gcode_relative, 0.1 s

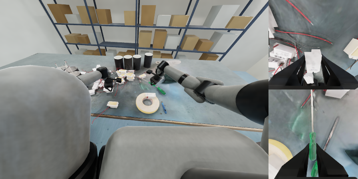R 619 -118 51, 21 21 -96, 71 -70 0, 19. L 546 277 50, -1 0 -100, -98 -19 1, 42. Base. Camera 64 61 547, 69 0 -72, 0 -100 1

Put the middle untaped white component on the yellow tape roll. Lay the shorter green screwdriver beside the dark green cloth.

T1 G91 G1 X-2.3 Y-0.9 Z2.1 A0.2 B0.2 C0.2 S0.0
T2 G91 G1 X-4.1 Y0.9 Z1.7 A0.4 B0.1 C0.8 S0.0
